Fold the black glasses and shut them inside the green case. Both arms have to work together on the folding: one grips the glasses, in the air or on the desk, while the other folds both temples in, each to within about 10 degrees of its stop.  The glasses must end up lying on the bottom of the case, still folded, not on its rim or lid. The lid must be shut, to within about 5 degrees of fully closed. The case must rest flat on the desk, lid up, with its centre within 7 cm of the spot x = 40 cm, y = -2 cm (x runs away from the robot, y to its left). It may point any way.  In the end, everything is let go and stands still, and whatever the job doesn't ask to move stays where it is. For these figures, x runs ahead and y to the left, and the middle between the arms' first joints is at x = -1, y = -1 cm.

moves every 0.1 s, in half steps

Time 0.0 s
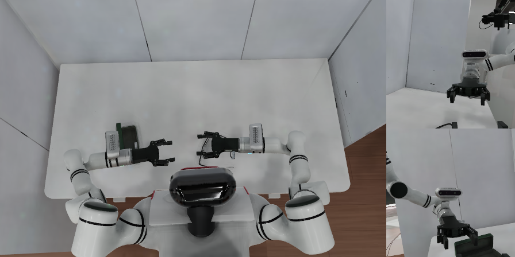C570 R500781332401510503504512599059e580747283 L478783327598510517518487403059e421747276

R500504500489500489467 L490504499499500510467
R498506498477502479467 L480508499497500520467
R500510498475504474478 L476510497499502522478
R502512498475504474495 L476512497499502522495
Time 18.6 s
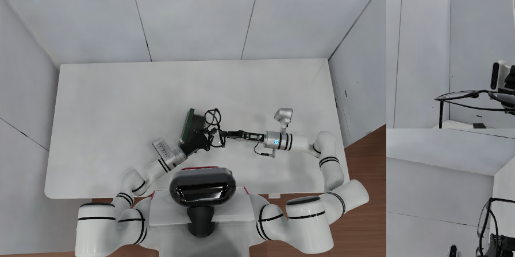C570 R519763337401502514505598517001e601737279 L517775346582494557557497418000e430752258

L471508556
L475502553
L485504555
L490502566e499486576
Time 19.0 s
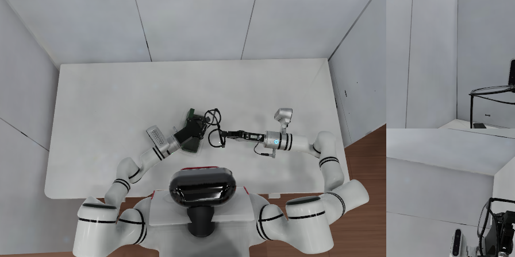C570 R519763337401502514505598517001e601737279 L512777358582494557557497418000e430751269

L497496556e502484566
L513498543
L528502538
L533500512
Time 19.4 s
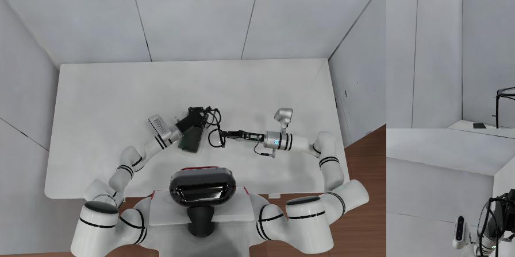C570 R519763337401502514505598517001e601737279 L514777367582493557557497418000e433749279

L529500488
L518508459
L514508441
L510502432
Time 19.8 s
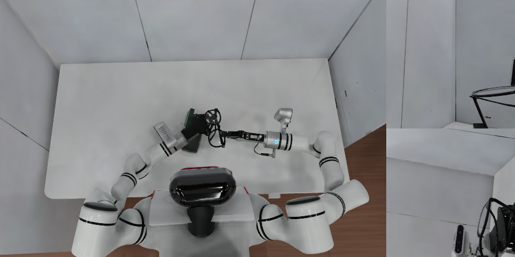C570 R519763337401502513505598517001e601737279 L519777358582493556556497417000e432751273

L508496434e470506436
L505488444e467500446
L501484456
L500480470
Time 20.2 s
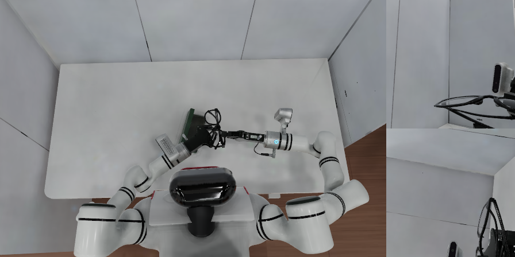C570 R519763337401502513505598517001e601737279 L521773347582492556556497417000e428752262

L499482482
L496492494
L498502498
L483524489
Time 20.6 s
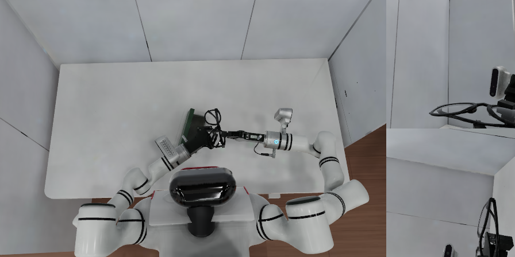C570 R519763337401502513505598517001e601737279 L520771345582493556556497417000e426751259

L471538478
L475532484
L475516486
L471510484e476492495
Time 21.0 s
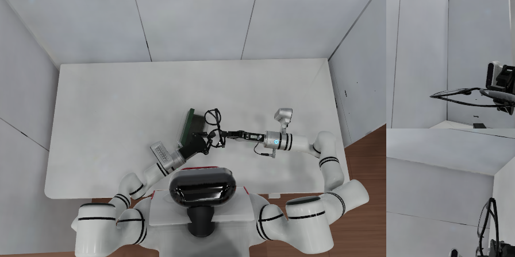C570 R519763337401502513505598517001e601737279 L515776341582493556556497417000e425751257

L469516484e474492494
L475512484
L481510489
L485508491
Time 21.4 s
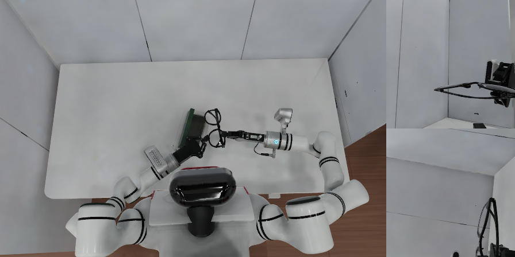C570 R519763337401502513505598517001e601737279 L511778339582493557557497418000e422750256

L486506491
L488506491
L490506491
L490508493
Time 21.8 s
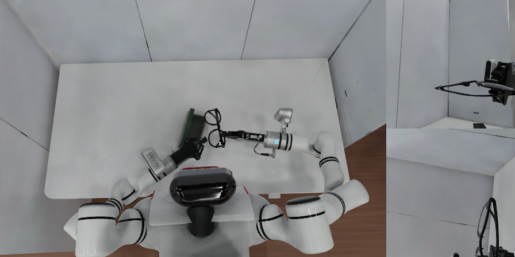C570 R519763337401502513505598517001e601737279 L509778337582493557557497418000e421750255

L488508493
L492506496
L496504498
hold
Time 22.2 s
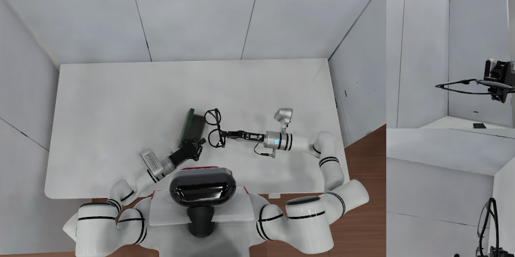C570 R519763337401502513505598517001e601737279 L508779337582493557557497418000e420749255

hold
L475510517493500510500
L452520531489502519500
L448522533491502521500
R492524506500506492500 L446522535491502523500
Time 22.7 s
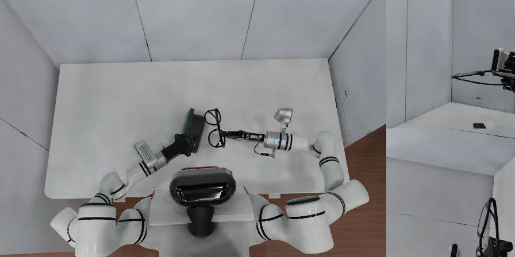C570 R519763337401503514506598518001e601737278 L500782342583506556556497417000e411745258

R483546513499512482500 L442522537489502523500
R483550511497512482500 L448520533491502521500
R485548513499512482500 L450520533491502521500
R481556515499514480500 L446522537489502523500
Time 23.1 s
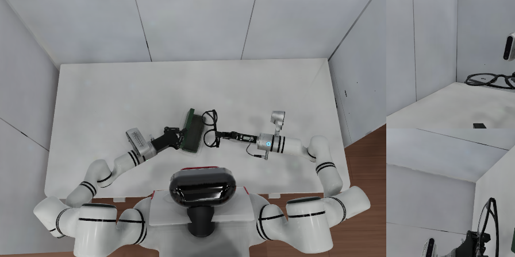C570 R515773340404516522520597516001e602738274 L489786349581523554556497417000e402737265

R483548513499512482500 L448518535491502521500
R483552515499512480500 L460528532491502521500
R479562519499516476500 L468540532489504523500
R485544511499512482500 L476528527493502518500
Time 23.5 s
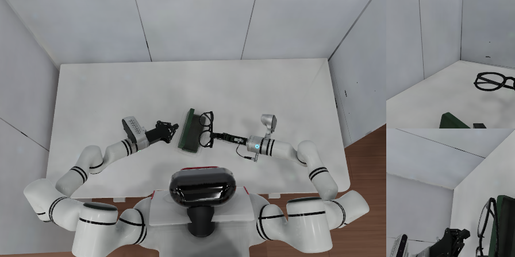C570 R511784343410530531535593513001e601739271 L482793355578538550555499416000e397730275

R485542511501512482500 L491532523497502514500
R483558519499516476500 L503554518493502514500
R485544511499510484500 L505540514495500510500
R487538515503508484500 L513534513496502508500
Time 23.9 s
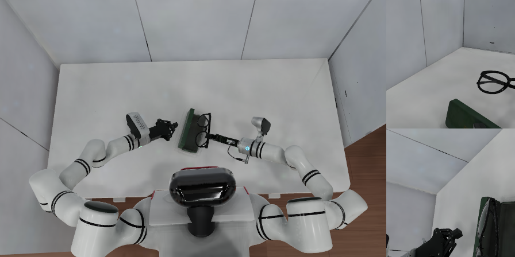C570 R508794345417542538548587509001e601739271 L481801358574547548554500416000e399729281

R485546515501512482500 L511544513493502510500
R481540511501510482500 L513542515495502510500
R491520512503506490500 L510522507498502506500
R497516514505504490500 L506508502
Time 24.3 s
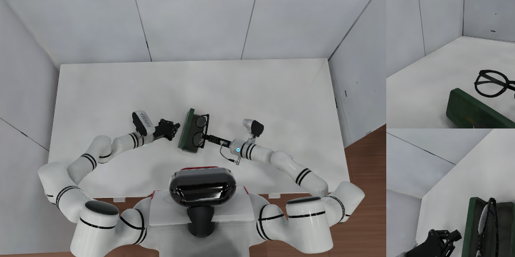C570 R505801347424549543556582505001e601737277 L483807360572552546554500416000e403730286

R497524510501506490500 Le502506494
R494520508505502488500
R497514512505504490500e505446590
R499510512504502492500e496442596
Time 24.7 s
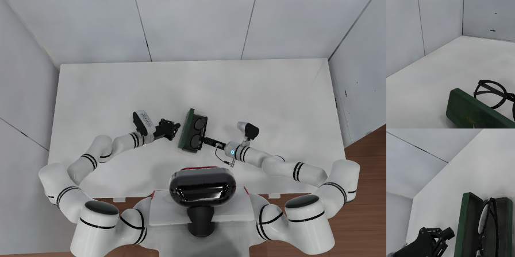C570 R503805347428554544561579503001e602731290 L483808360572552546553500415000e403731286

R507504522502504492500e491468556
R501504514502504496500
R498510504498506498500
R496514502498504496500e485496521
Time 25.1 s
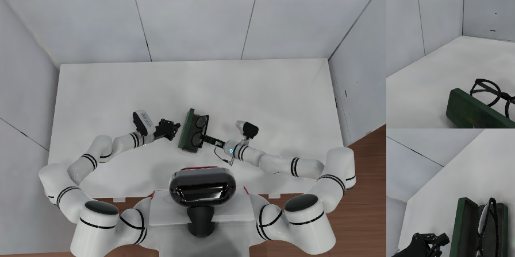C570 R503807349432556547564576503001e600727297 L483808360572552546553500415000e403731286

R496506506
R498502502
hold
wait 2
R490514503
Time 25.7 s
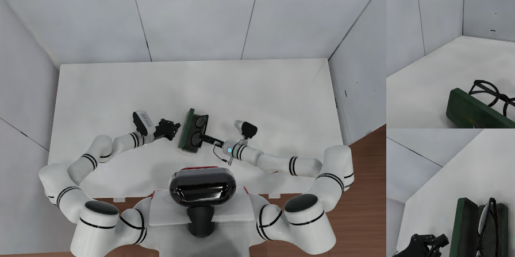C570 R502808350432557547565576502001e598728298 L483808360572552546553500415000e403731286

R480526507
R476524505
R480520503
R486516503500502500500
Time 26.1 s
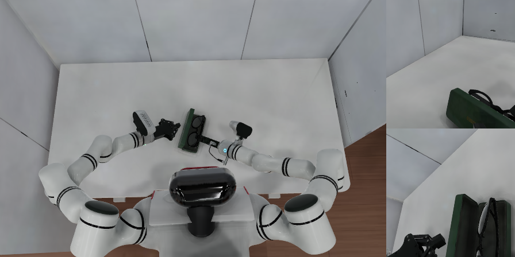C570 R499813351432557547565576502001e594732297 L483808360572552546553500415000e403731286

R488514501
R488512501e489522483
R492508502e493518482
R494510500
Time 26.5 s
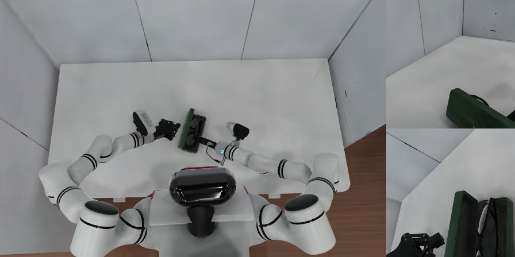C570 R497815351433557548565576502001e592735295 L483808360572552546553500415000e403731286

R494510504
R492510504
R494506500
hold
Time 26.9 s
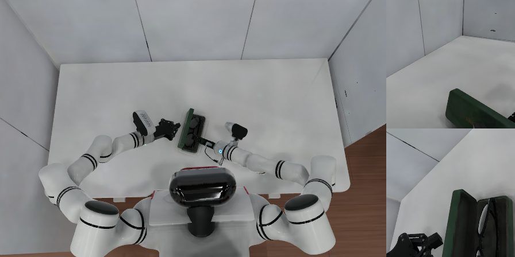C570 R495817351433557548565576502001e590737294 L483808360572552546553500415000e403731286

hold
hold
R500500500500500500514
R500500500500500500514
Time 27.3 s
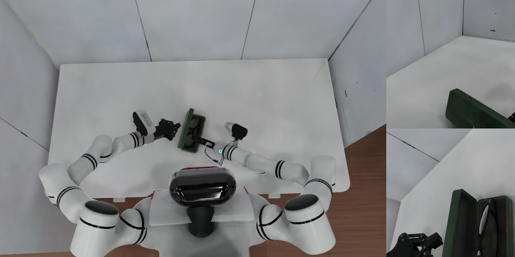C570 R495817351433557548565576502007e590737293 L483808360572552546553500415000e403731286

R508500498500500500511
R516500497
R524500495
R528500496
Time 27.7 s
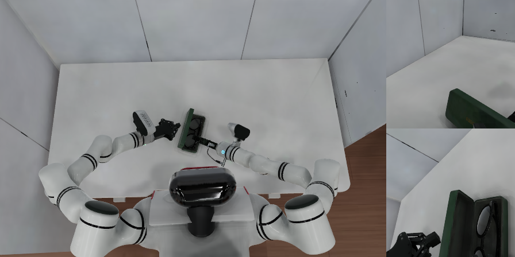C570 R497816351432556547565576502013e592738291 L483808360572552546553500415000e403731286

R541496492
R547494489
R537498492
R528496494
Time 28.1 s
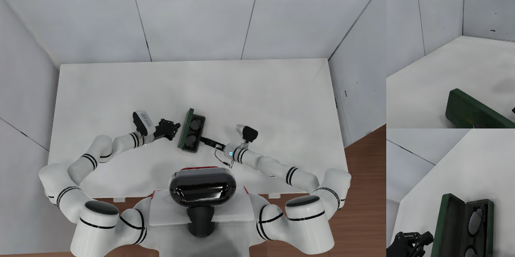C570 R505815349432557547565576501013e597738284 L483808360572552546553500415000e403731286

R526490496
R528492496
R522494495
R518494497
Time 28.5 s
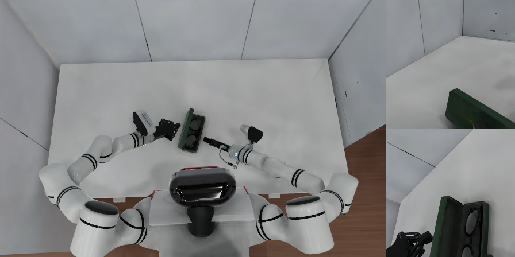C570 R509813348432557547565576501013e600737281 L483808360572552546553500415000e403731286

R518494497e512490497
R518494499
R518496497
R514496497
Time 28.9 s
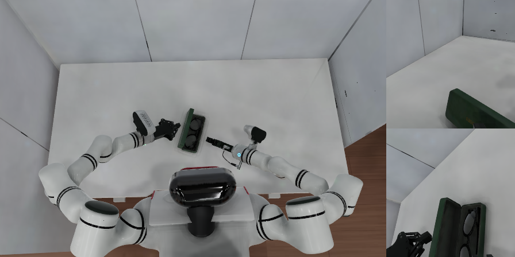C570 R511812347433557547565576502013e602736280 L483808360572552546553500415000e403731286

R508498498
R504500502
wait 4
L520504495
L543510489
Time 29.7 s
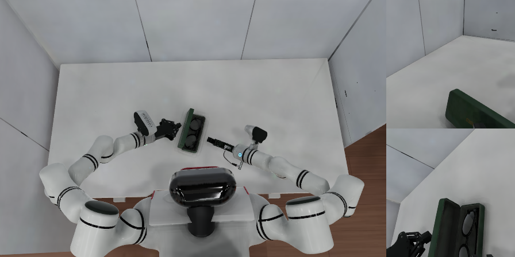C570 R512812347433557548565576502013e603735279 L485808360572552546554500416000e404731286

L555510483
L551508487
L531504492
L527508492
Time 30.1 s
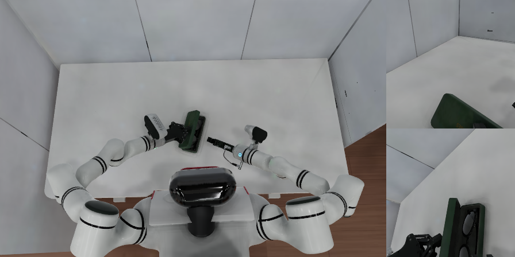C570 R512812347433557548565576502013e603735279 L493810358572552546554500416000e407734286

L524514493
L527514492
L516510495
L510510497
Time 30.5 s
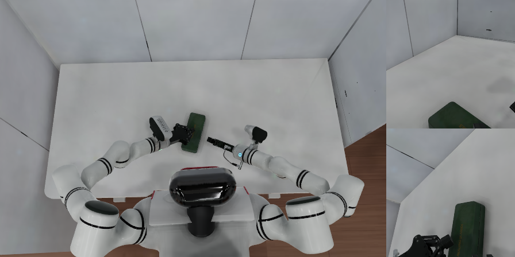C570 R512812347433557548565576502014e603735279 L497812357572552546553500415000e410736286

L510512497
L510512497
L508510498
L508508498
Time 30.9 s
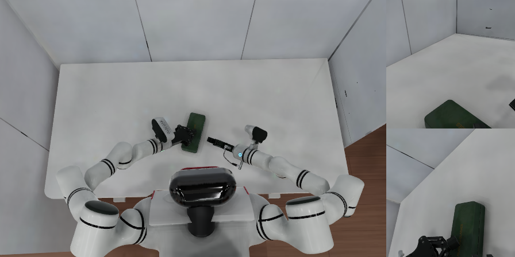C570 R512812347433557548565576502014e603735279 L498814356572552546553500416000e412738285

L508508496
L506506496
L504504498
hold
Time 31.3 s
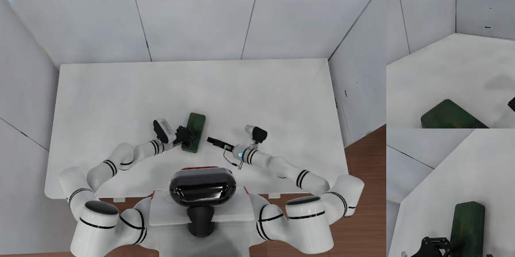C570 R512812347433557548565576502014e603735279 L500815356572552546553500415000e412738285

hold
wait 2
L463472490
L425444480
L393440478
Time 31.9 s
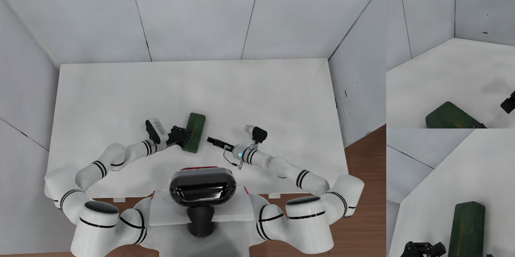C570 R512812347433557548565576502014e603735279 L492807353573551545553500415000e404733283

L391442477
L435466486
L472492498
hold
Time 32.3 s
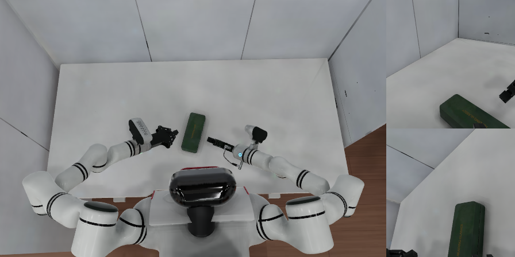C570 R512812347433557548565576502014e603735279 L481802351572552546553500415000e395726279

hold
hold
hold
hold
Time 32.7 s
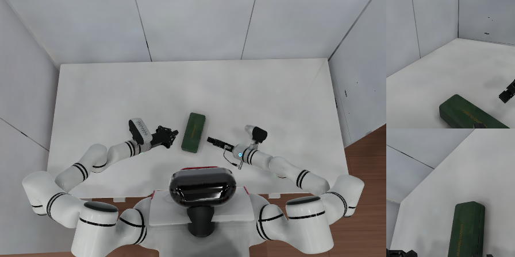C570 R512812347433557548565576502014e603735279 L481801351572552546553500415000e395726279

hold
hold
hold
hold
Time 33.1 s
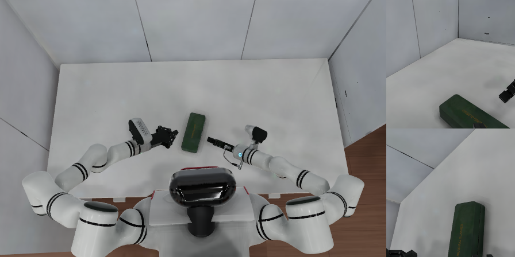C570 R512812347433557548565576502014e603735279 L481801351572552546553500415000e395726278

hold
hold
hold
hold
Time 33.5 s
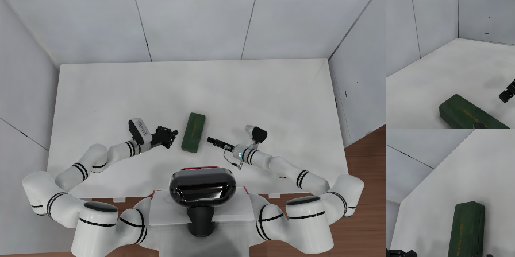C570 R512812347433557548565576502014e603735279 L481801351572552546553500415000e395726278

done
